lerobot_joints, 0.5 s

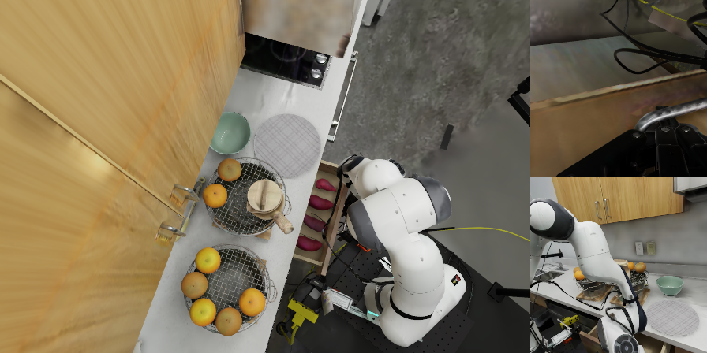R joints -10 33 -25 -145 70 138 -122, 284 -166 67, 7 45 -89, -39 83 39, 0. Camera 353 220 1510, 18 -20 -96, -76 -65 0
{"j1.pos": -9.9, "j2.pos": 32.8, "j3.pos": -25.4, "j4.pos": -144.5, "j5.pos": 69.9, "j6.pos": 138.2, "j7.pos": -122.5, "grip.pos": 0}

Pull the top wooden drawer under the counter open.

{"j1.pos": -9.2, "j2.pos": 31.5, "j3.pos": -26.6, "j4.pos": -146.4, "j5.pos": 67.3, "j6.pos": 138.9, "j7.pos": -120.5, "grip.pos": 0}
